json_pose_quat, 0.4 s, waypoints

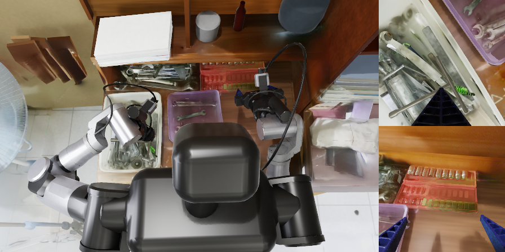R 438 -223 194, 80 11 -60, 13 -99 0, 103. L 311 186 112, 25 -13 -96, -56 -83 -4, 0. Camera -40 15 1210, 32 0 -95, -4 -100 -1
{"right": {"position": [0.438, -0.223, 0.194], "rotation": [0.030, -0.891, -0.059, -0.449], "gripper": 0.103}, "left": {"position": [0.311, 0.186, 0.112], "rotation": [0.024, 0.946, -0.292, 0.139], "gripper": 0.000}}

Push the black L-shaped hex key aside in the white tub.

{"left": {"position": [0.258, 0.275, 0.114], "rotation": [-0.059, 0.987, -0.103, 0.105]}}
